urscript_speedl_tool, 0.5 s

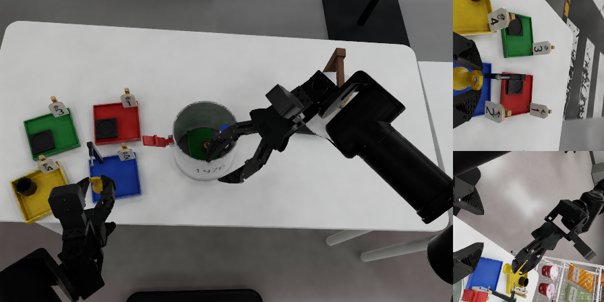R 41 719 241, -74 50 -46, -53 0 85, 40. L -226 835 241, -15 57 80, 98 0 19, 25. Camera 962, 8 93 36, 100 -8 0

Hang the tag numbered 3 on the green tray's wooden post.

speedl(in_tool([0.000, 0.000, 0.000, 0.00, 0.00, 0.00]), a=5) # right
rq_move(132) # right
speedl(in_tool([0.015, -0.005, 0.027, 0.02, -0.01, -0.01]), a=5) # left
rq_move(255) # left
